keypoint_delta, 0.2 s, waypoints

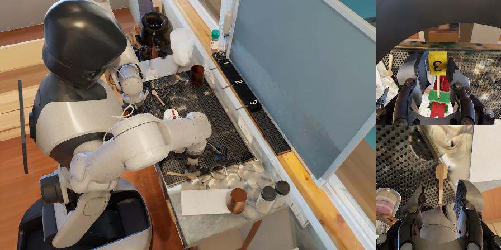R 22 1010 582, 0 100 0, -11 0 -99, 45. L -201 966 729, 0 98 -18, -31 17 94, 24. Camera 1082, 0 78 62, 100 0 0

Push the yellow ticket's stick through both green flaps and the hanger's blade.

R500500500500500495501500504 L509501504507496477493504522
